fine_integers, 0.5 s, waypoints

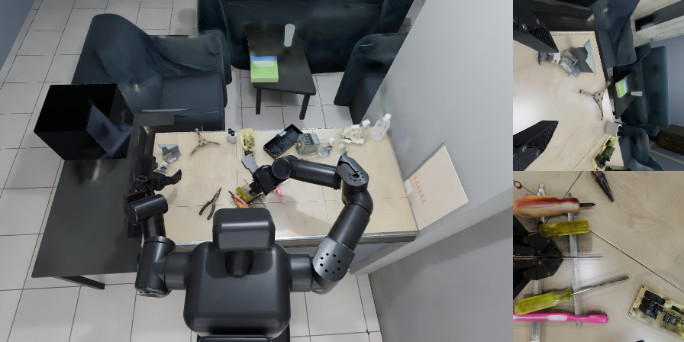R 417 -40 20, 20 15 -97, 59 -81 0, 2. L 484 333 114, 78 -23 -59, -28 -96 0, 103. Camera -140 -28 1260, 47 -1 -88, 2 -100 2
41696,-3983,2022,-28846,-9451,-3721,230,48414,33292,11357,26649,-3850,13577,10300

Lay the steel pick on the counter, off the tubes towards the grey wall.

41815,-4028,7164,-28840,-9489,-3759,0,48414,33292,11357,26649,-3850,13577,10300
